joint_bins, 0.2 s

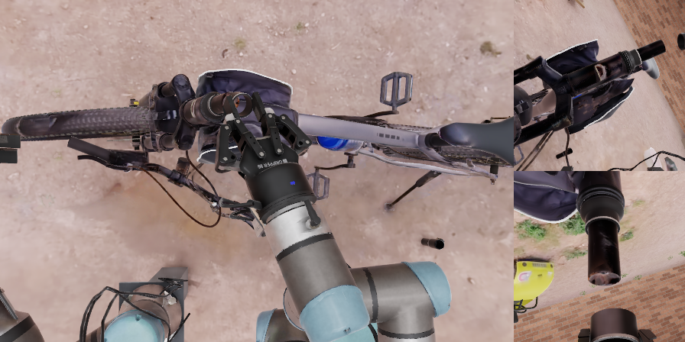R joints 95 -122 120 -157 -75 16, 423 7 994, 88 33 -35, -21 92 34, 36. L joints 121 -80 76 -32 -142 269, 376 369 886, -2 -93 -36, -48 -31 82, 54. Camera 299 21 1610, 5 -5 -100, -1 -100 5

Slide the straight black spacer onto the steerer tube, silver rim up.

128 128 128 128 128 127 0 128 128 128 128 128 128 158
